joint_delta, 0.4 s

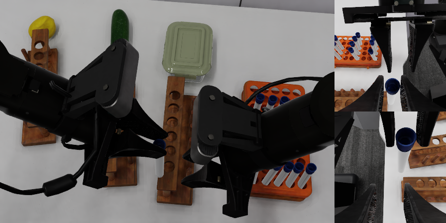R joints 27 82 -65 38 63 -70, 196 -41 259, -4 62 -78, 100 2 -4, 24. L joints -33 79 -66 -49 58 76, 210 9 300, 1 -77 -63, -100 -1 0, 15. Camera 11 -25 739, 49 5 -87, 9 -100 0

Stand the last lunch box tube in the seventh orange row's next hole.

R506504487492493511501 L501495504493512510485
